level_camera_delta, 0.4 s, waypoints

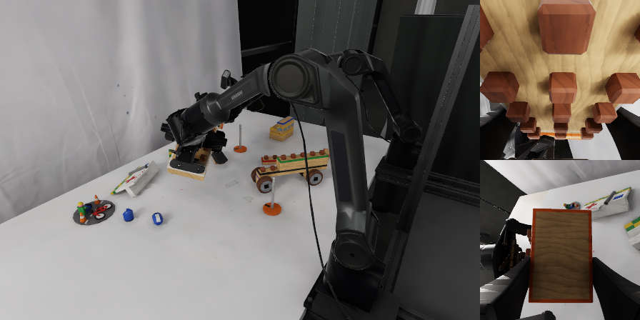R -75 294 828, -75 36 -55, -11 76 64, 63. L -116 319 728, -4 48 88, -97 -23 8, 95. Camera 497, 0 47 88, 100 0 0

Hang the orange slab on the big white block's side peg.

R498504482497499502459 L500500500500500500459
